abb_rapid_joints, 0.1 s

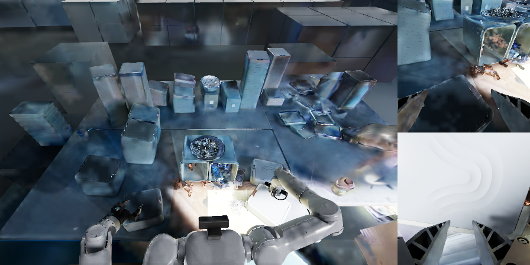R joints 47 -19 -77 -93 -17 -33 51, 348 -473 138, 3 -11 -99, 63 78 -7, 27. L joints -3 56 4 -128 -63 25 -44, 254 405 325, 77 -30 -56, -36 -93 0, 83. Camera -112 60 1269, 69 -3 -72, -5 -100 -1
T_ROB_R: MoveAbsJ [46.6,-18.8,-77.1,-92.5,-16.8,-33.1,50.6], vmax, fine, tool0;
T_ROB_R: g_MoveTo 27.4;
T_ROB_L: MoveAbsJ [-2.7,56.0,4.3,-127.5,-63.5,24.9,-44.5], vmax, fine, tool0;
T_ROB_L: g_MoveTo 82.6;

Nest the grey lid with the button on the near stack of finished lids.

T_ROB_R: MoveAbsJ [58.0,-18.0,-89.8,-92.9,-18.8,-35.3,47.4], vmax, fine, tool0;
T_ROB_R: g_MoveTo 28.1;
